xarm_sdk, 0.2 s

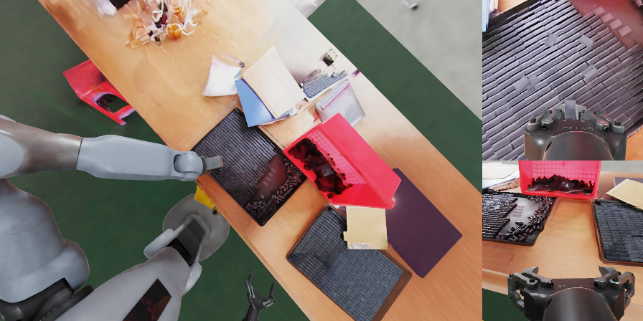R 299 -329 105, 78 22 -59, 26 -96 -1, 103. L 494 193 68, 31 -17 -94, -50 -87 -1, 19. Camera 516 109 829, 7 6 -100, 76 -65 1
right.set_servo_cartesian([299.3, -329.0, 105.4, -179.0, -53.6, 14.4])
right.set_gripper_position(850)
left.set_servo_cartesian([494.1, 193.2, 68.2, -179.3, -20.3, -30.3])
left.set_gripper_position(160)

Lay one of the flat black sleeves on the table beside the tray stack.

left.set_servo_cartesian([490.4, 153.1, 71.8, -179.5, -21.3, -32.2])
left.set_gripper_position(108)
